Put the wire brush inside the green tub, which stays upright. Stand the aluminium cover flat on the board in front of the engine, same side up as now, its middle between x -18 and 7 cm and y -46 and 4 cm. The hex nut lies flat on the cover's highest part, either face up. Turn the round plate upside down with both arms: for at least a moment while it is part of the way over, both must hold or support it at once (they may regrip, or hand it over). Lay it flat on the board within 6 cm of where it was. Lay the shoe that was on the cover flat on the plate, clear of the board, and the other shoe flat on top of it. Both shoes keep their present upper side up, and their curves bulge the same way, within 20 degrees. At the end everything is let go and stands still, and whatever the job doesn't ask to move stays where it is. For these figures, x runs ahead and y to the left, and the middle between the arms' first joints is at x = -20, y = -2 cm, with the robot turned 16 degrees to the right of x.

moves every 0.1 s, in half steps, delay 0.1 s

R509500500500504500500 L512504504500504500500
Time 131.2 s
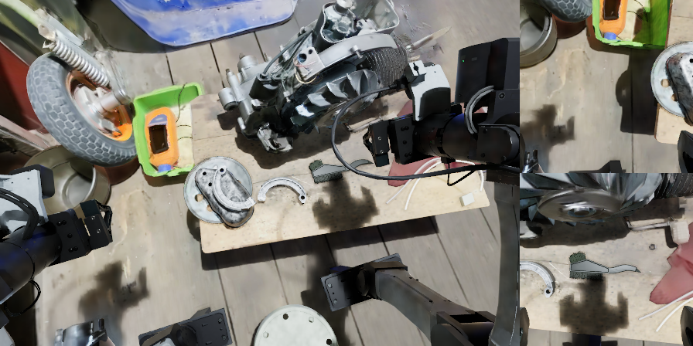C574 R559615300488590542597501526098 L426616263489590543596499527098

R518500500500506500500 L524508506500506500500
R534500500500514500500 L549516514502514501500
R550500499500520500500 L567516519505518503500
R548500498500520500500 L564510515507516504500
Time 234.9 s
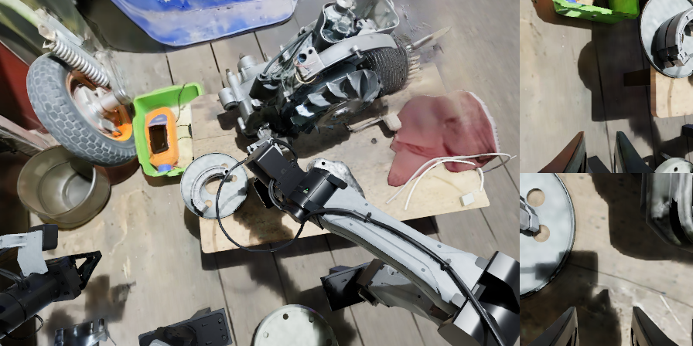C574 R509664292481591537588499548035 L418647249527583549592462513020

R579480517515540506500
R585482519514542503500
R579482521514538503500
R579484525514538503500
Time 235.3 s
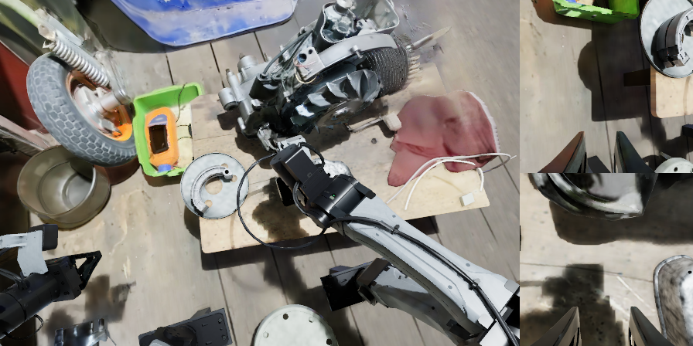C574 R522664294488589544596498530033 L418647249527583549592462513020

R583486527512538502500
R580486528513536500500
R579484530513536500500
R583484532515538501500
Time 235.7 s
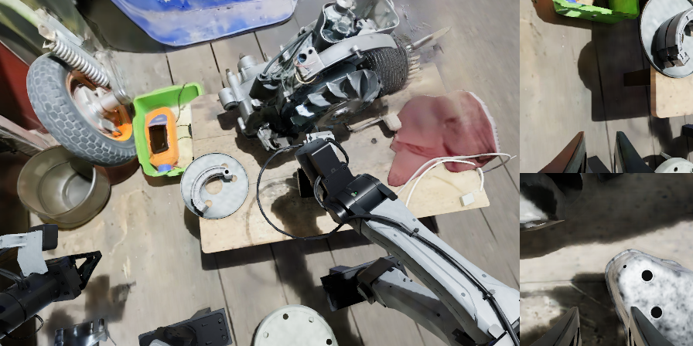C574 R535664298497588548599497511033 L418647249527583549592462513020

R579486530513536500500
R580486528513536500500
R582486529513536500500
R581486526513534500500
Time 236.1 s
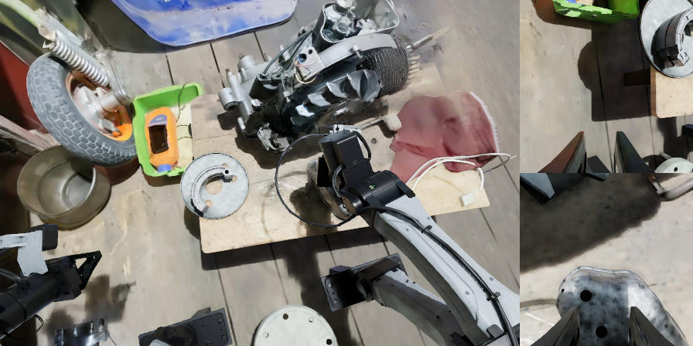C574 R548665303506586551600498492033 L418647249527583549592462513020

R581486526512534499500
R584486526512534499500
R579488525513534498500
R580494524509534496500
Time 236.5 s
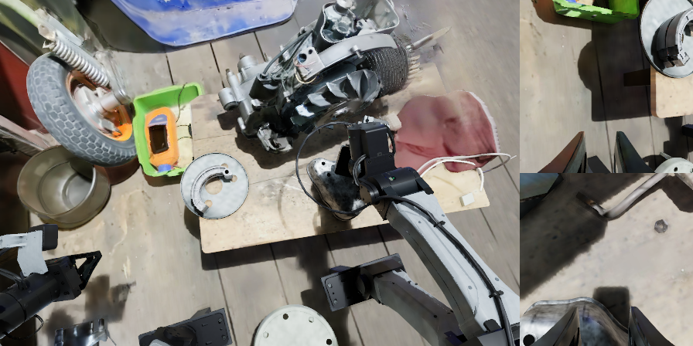C574 R561664308515583554596500473033 L418647249527583549592462513020

R582500525506534497500
R580500524508534497500
R562508528508528497500
R544514528507520499500
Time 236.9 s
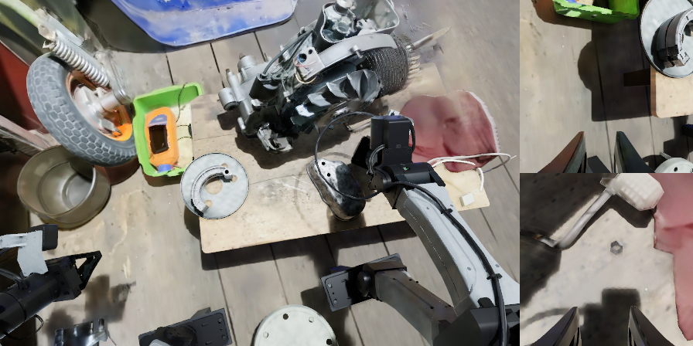C574 R573666312524581553590501457033 L418647249527583549592462513020

R534522522504516497500
R527518517504512497500
R523516512501510498500
R520512508501510498500
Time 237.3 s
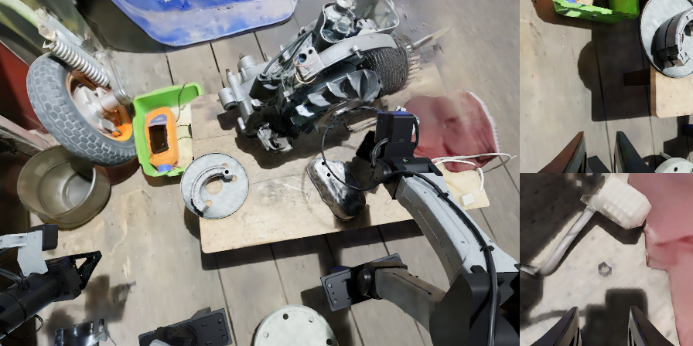C574 R578670316528580552587502451033 L418647249527583549592462513020

R514508507502508496500
R509506509504506497500
R510508507504506497500
R511510506501506498500
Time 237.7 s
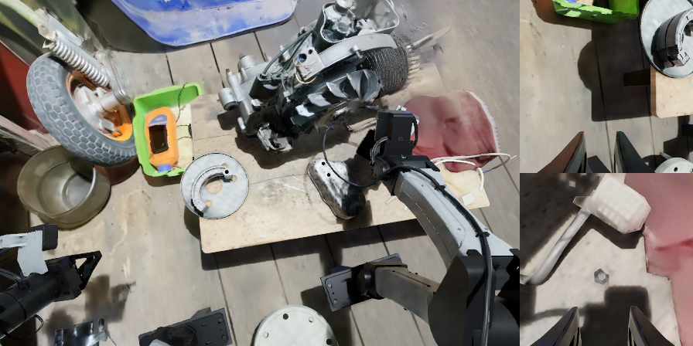C574 R579673318529580552587502450033 L418647249527583549592462513020

R510508503
R508502502
R507496504504504497500
R506494501
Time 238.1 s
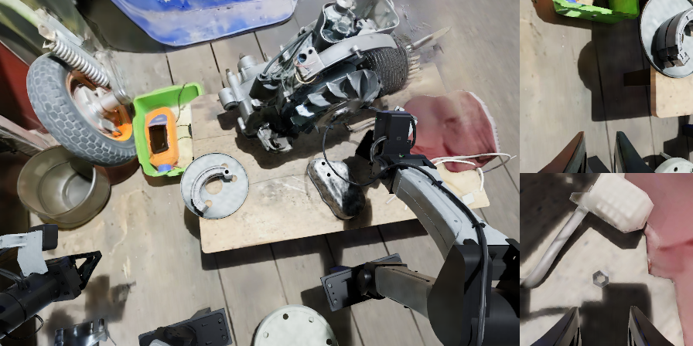C574 R580675318529581551586501450033 L418647249527583549592462513020

R507496499
R507496499
R506494501
R506494501
